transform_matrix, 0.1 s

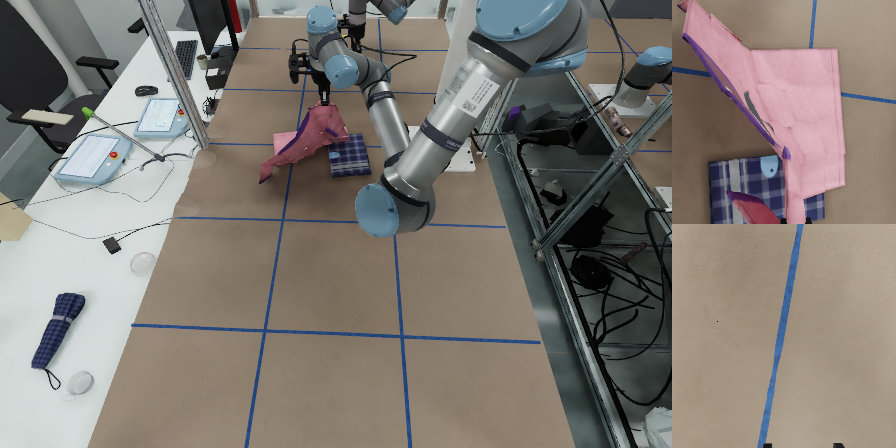R 345 -435 141, 0 0 -100, 16 -99 0, 44. L 454 130 316, 3 -31 -95, 7 -95 31, 12. Camera 379 1116 1001, 3 -58 -81, -100 -3 -1
right matrix: 0.987 0.158 0.000 0.345 0.158 -0.987 -0.002 -0.435 0.000 0.002 -1.000 0.141; gripper: 0.044
left matrix: 0.997 0.073 0.025 0.454 0.078 -0.947 -0.310 0.130 0.001 0.311 -0.950 0.316; gripper: 0.012

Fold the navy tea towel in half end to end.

left matrix: 0.993 0.116 0.025 0.387 0.119 -0.973 -0.196 0.242 0.002 0.198 -0.980 0.230; gripper: 0.000
